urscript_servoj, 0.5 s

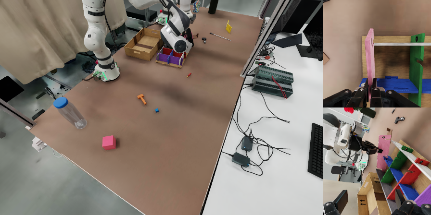R joints 29 16 -15 -119 69 97 -67, 428 -157 256, -41 82 -40, 48 -18 -86, 84. L joints -50 7 3 -138 2 146 -56, 350 165 119, 4 1 -100, 12 -99 0, 7. Camera 852 -1152 858, -30 50 -81, 88 48 -2
servoj([0.5117, 0.2858, -0.2574, -2.0777, 1.2063, 1.6846, -1.1622]) # right
rq_move(14) # right
servoj([-0.8753, 0.1257, 0.0504, -2.4046, 0.0431, 2.5559, -0.9753]) # left
rq_move(236) # left

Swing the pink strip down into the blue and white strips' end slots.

servoj([-0.8816, 0.1023, 0.0345, -2.4385, 0.0498, 2.5677, -1.0008]) # left
rq_move(255) # left
